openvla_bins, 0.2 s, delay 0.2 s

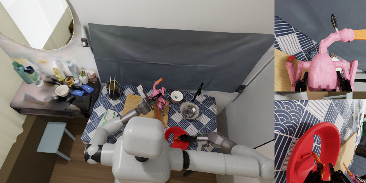R 311 341 1181, -72 16 68, -62 -59 -52, 17. L 159 34 1299, 46 -30 83, 67 -49 -55, 62. Camera 1243, 0 -56 -83

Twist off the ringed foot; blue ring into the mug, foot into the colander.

128 116 111 129 128 128 67 133 129 128 117 131 115 77
